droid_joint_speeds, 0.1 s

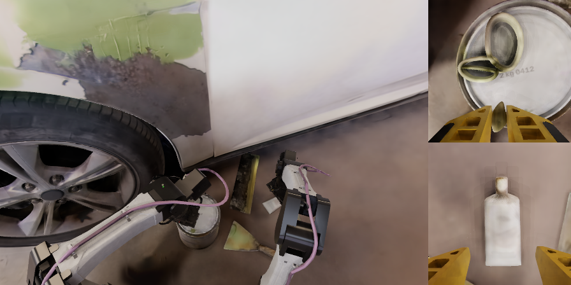R joints -17 112 79 -51 7 46, 360 -359 55, 7 -15 -99, -90 -44 0, 62. L joints -47 90 84 -71 -7 -26, 235 7 190, 24 -7 -97, -35 -94 -2, 13. Camera -43 -56 872, 65 -4 -76, -2 -100 3

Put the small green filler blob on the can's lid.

[0.00, -0.01, 0.00, -0.01, -0.01, 0.00, 0.35, 0.00, 0.00, 0.00, 0.00, 0.00, 0.00, 0.93]
